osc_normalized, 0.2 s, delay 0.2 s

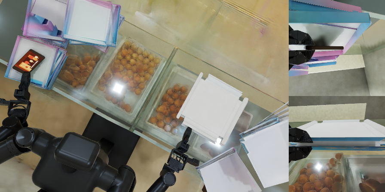R 362 -485 31, 87 -2 -49, -49 1 -87, 7. L 199 561 130, 84 44 -30, 34 0 94, 10. Camera 363 -149 1325, 4 2 -100, 47 -88 0

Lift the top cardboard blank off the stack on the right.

[-0.013, 0.005, 0.069, -0.008, -0.121, -0.002, 1.00, 0.018, 0.011, -0.020, -0.096, 0.127, 0.030, 0.58]
